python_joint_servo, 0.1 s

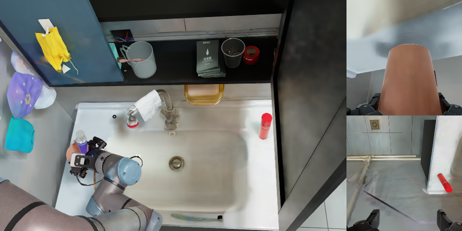R joints 44 -127 110 -94 -70 -41, 371 -367 427, 50 0 -87, 2 100 1, 88. L joints 66 -81 150 -160 -28 -87, 434 515 102, 38 80 -46, -90 43 0, 84. Camera -1 -8 1181, 47 15 -87, 7 -99 -13
right.servo_j([0.762, -2.224, 1.917, -1.634, -1.215, -0.709])
right.gripper.move(0.088)
left.servo_j([1.146, -1.421, 2.620, -2.801, -0.489, -1.514])
left.gripper.move(0.084)

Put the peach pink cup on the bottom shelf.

left.servo_j([1.047, -1.635, 2.600, -2.704, -0.508, -1.357])
left.gripper.move(0.044)
